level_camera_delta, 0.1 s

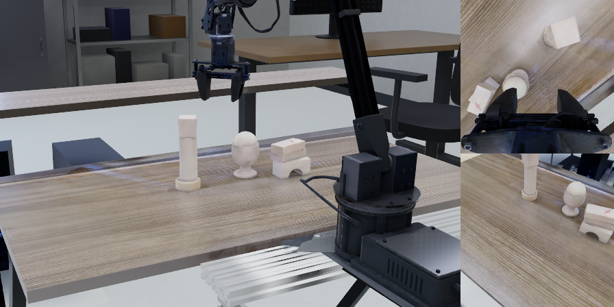R -17 195 1046, -1 100 0, -96 -1 30, 46. Camera 345, 0 28 96, 100 0 0

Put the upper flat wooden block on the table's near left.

R537502514501514500501
